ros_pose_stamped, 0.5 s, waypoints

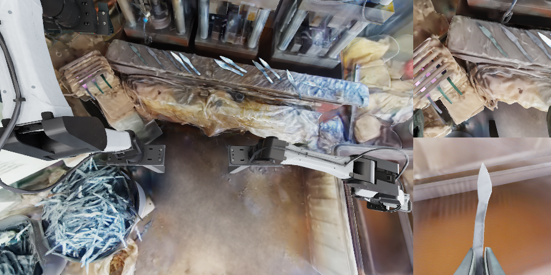R -185 -860 371, -24 -84 -48, -96 27 0, 8. L 273 278 831, 50 2 -87, 1 -100 -1, 98. Camera -136 -4 1216, 29 -5 -96, 0 -100 5
right_pose: {position: {x: -0.1853, y: -0.8597, z: 0.3709}, orientation: {x: 0.520, y: -0.687, z: 0.305, w: 0.406}}
right_gripper: {position: 0.0083}
left_pose: {position: {x: 0.2726, y: 0.2776, z: 0.8306}, orientation: {x: -0.966, y: -0.004, z: -0.260, w: 0.009}}
left_gripper: {position: 0.0982}

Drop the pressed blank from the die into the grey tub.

right_pose: {position: {x: -0.1856, y: -0.8588, z: 0.3688}, orientation: {x: 0.519, y: -0.688, z: 0.303, w: 0.406}}
right_gripper: {position: 0.0299}
